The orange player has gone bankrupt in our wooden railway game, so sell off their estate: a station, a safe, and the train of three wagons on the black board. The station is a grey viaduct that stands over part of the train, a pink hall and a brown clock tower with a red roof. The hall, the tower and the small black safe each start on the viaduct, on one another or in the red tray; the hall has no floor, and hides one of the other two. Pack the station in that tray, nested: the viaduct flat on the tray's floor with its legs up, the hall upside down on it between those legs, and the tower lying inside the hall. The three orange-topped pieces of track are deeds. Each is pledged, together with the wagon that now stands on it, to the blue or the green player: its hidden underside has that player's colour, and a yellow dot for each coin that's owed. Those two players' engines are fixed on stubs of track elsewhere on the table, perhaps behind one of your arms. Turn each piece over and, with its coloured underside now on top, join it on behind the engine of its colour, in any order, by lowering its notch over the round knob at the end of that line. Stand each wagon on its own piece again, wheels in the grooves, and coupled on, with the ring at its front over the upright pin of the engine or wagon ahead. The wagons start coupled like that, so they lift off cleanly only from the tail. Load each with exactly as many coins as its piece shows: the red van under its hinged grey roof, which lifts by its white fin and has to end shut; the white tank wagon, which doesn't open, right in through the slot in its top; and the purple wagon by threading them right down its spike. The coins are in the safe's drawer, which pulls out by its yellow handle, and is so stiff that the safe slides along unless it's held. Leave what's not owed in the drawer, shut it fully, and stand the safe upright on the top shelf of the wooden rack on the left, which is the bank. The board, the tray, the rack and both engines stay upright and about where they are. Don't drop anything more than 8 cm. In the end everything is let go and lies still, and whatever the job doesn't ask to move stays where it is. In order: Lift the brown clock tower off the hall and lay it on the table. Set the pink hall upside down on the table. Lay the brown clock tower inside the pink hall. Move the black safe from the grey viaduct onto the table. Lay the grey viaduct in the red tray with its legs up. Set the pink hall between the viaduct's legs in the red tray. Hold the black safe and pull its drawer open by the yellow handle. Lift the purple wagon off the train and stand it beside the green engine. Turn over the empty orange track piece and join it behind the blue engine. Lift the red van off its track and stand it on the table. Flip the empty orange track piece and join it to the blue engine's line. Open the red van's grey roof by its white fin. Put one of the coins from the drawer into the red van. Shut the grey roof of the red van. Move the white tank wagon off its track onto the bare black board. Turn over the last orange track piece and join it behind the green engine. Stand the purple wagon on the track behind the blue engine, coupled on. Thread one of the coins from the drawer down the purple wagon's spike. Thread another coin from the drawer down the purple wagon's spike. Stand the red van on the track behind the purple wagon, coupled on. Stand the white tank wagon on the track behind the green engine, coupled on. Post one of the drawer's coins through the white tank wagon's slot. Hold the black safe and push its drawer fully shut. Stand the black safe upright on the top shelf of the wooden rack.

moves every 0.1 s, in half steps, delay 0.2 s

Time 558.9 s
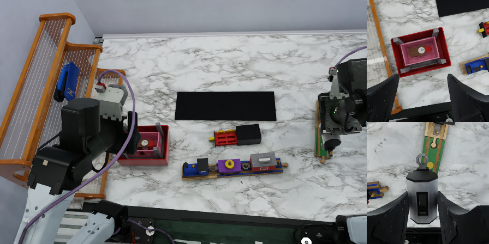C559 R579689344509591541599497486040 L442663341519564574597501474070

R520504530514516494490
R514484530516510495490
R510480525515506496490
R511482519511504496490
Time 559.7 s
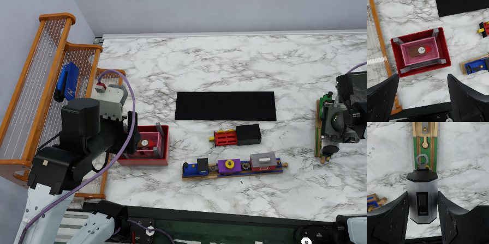C559 R579694345511590542598499478040 L442663341519564574597501474070

R511482514509504496490
R511482514509504496490
R511484514509504496490
R512484513509502496490
R510484512509502496490
R509484509506502496490
R510486507506502496490
R508486506506502496490
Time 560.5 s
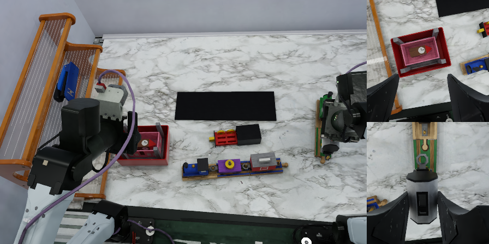C559 R579694346512589543597498478040 L442663341519564574597501474070

R508486506506502496490
R508486506506502496490
R508486506506502496490
R508486506506502496490
R508486506505502498490
R506490505
R504494504
R500494504
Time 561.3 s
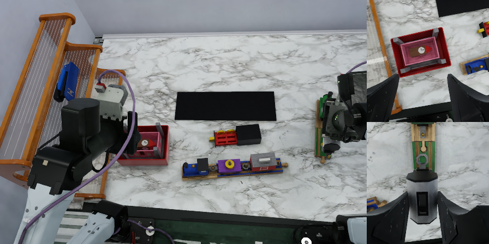C559 R580693346513588545597498477040 L442663341519564574597501474070

R500494504
R500494504
R502494505
R502494505
R502494505
R502494505
R502494505
R500494504
R506498523503500499490
R512500539502500496490
R513502540
R512516539
R510524530
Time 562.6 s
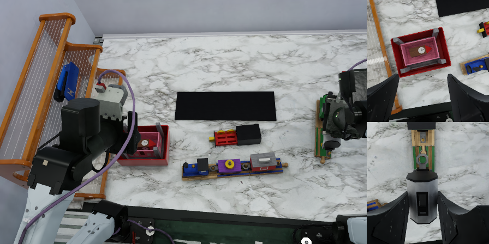C559 R581692350514588546597498476040 L442663341519564574597501474070

R509522522
R505524516
R504524511
R502528505
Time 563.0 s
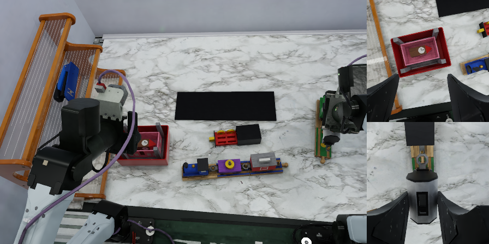C559 R582694353514587546597497475040 L442663341519564574597501474070

R502534501494498499490
R503540495489498499490
R501540489489498499490
R501536489489496499490
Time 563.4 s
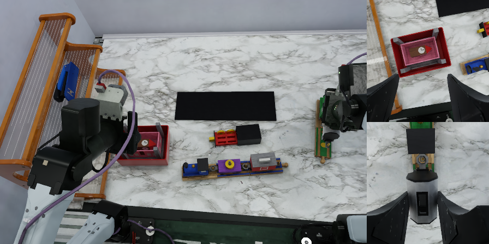C559 R583695355515586548597497475040 L442663341519564574597501474070

R499526488492498498490
R499522488494498499490
R499522488494498499490
R499522488494498499490
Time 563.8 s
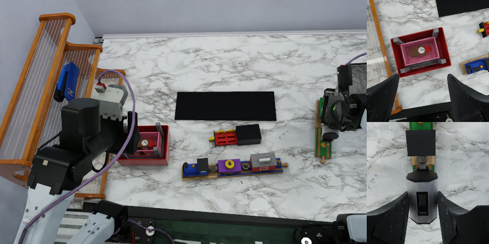C559 R583695356515586548597497475040 L442663341519564574597501474070

R500524487493498501490
R500524487493498501490
R500524487493498501490
R497524487493498501490
R497522487493498501490
R497522487494498499490
R499520488494498499490
R499520488494498499490
R501518489494498499490
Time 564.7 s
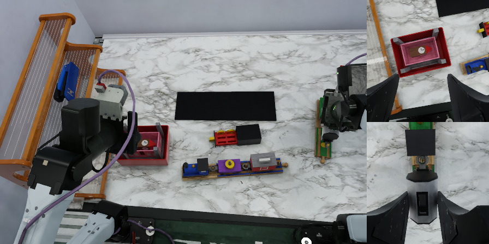C559 R583696356515586548597497475040 L442663341519564574597501474070

R499518488494498499490
R499518488494498499490
R499518488494498499490
R501518489494498499490
R501518489494498499490
R501516489494498499490
R499514493
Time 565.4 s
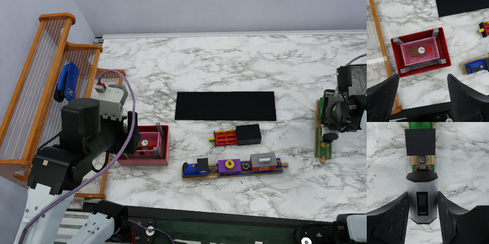C559 R583697355515587548597497475040 L442663341519564574597501474070

R499514493
R499512493
R499512493
R500514491
R500514491
R500514491
R499512493
R499512493
R501512494
R501510494
R501510494
R501512494
R501510494
R501512494
R499510493
R499510493
R499510493
R501510494
R497512492497500501490
R493510492
R492508494
R495504497
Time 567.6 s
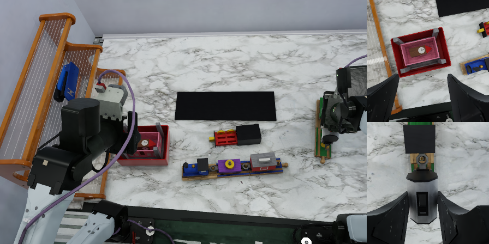C559 R583698354515587547597497476040 L442663341519564574597501474070

R498500499
R500500500
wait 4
R496510500
R490518502499502502490
R491526504
R490528506
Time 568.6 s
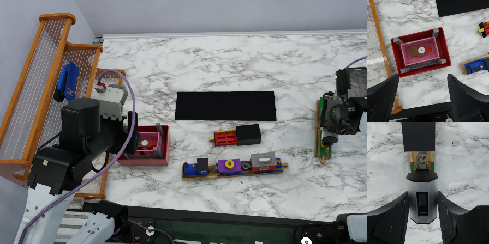C559 R583699354515587546597497476040 L442663341519564574597501474070

R493522505
R493518505
R493516505
R494520504
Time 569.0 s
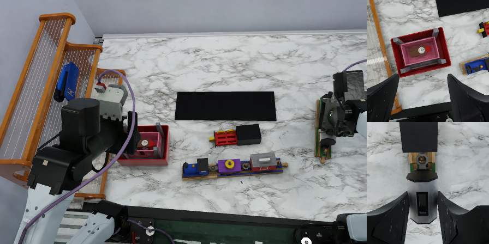C559 R582702354515588546597497475040 L442663341519564574597501474070

R495520502
R495514502
R495508502
R497508501
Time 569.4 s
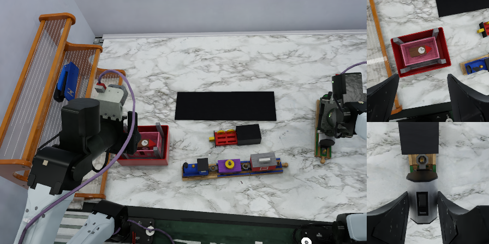C559 R582704354515588546597497475040 L442663341519564574597501474070

R502506501498500499490
R502506501
R502506501
R500506500
R500506500
R500506500
R500506500
R500506500
R502506501
R502506501
R500506500
R500506500
R500506500
R502506501
R500504500
R501500498
R501500498500500500519
R501500498500500500519
R501500498500500500518
R500500496
R499500493
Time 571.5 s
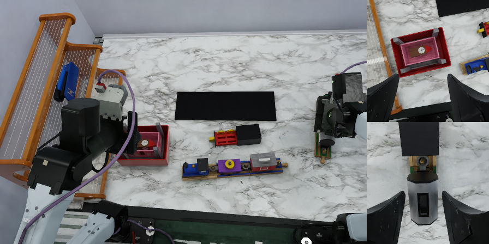C559 R582704355515587547597497475057 L442663341519564574597501474070

R499500493
R499500493
R499474493500502500500
R497448492504502500500
R496424482
R492398476504502500500
R475394483499488502500
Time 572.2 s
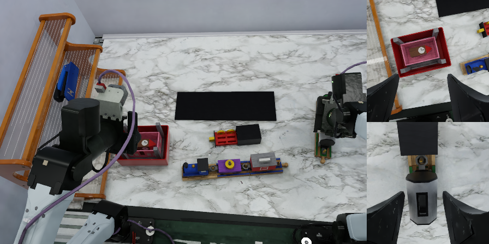C559 R583702354515588546597496475057 L442663341519564574597501474070

R456406485490474502500
R435438496480450499492
R416464507475432496492
R403484514473422495487
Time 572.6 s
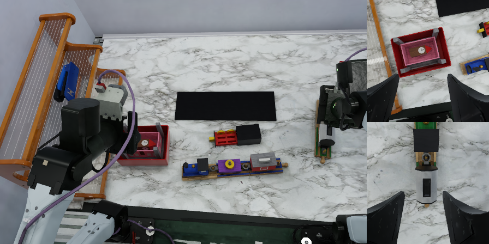C559 R579687356513586550598496482056 L442663341519564574597501474070

R399488514476416495493
R394482514482414495490
R389478516484410496494
R385480514486410497489
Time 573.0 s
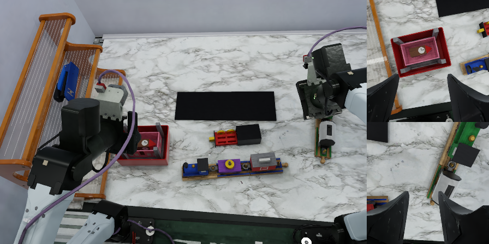C559 R565687361500591542598491520043 L442663341519564574597501474070

R385486510485412499492
R384490500487412500489
R379490495487410500494
R371492489487408503491
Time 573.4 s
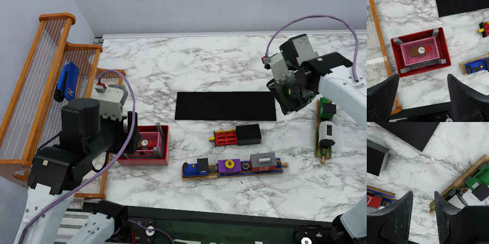C559 R549687366487593534581490558030 L442663341519564574597501474070

R367496484487406503494
R360502472488402505493
R353506464488396505500
R350512451487398507500
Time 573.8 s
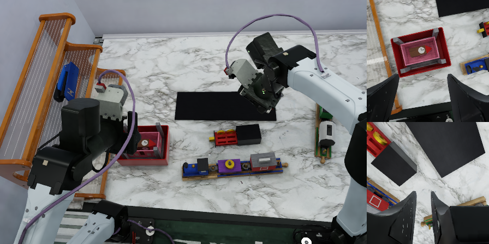C559 R529689367476594523549491587021 L442663341519564574597501474070

R351518445488400510500
R395536450489430508500
R437550460489458508500
R473534473490480506500
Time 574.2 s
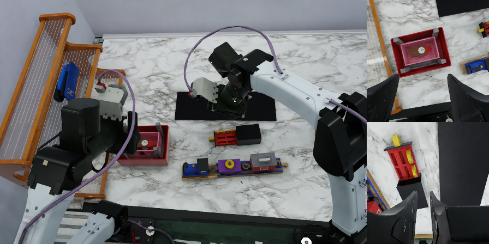C559 R507695363469595507505494600019 L442663341519564574597501474070

R488516483492490507500
R494502490493492505500
R500496491496494504500
R501496489494496504500
